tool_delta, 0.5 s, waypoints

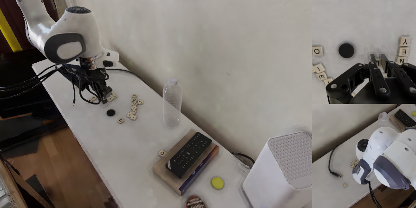R -225 549 587, 0 100 0, -73 0 68, 17. Camera 575, -2 70 71, 100 3 0

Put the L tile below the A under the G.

R500500510500501500483
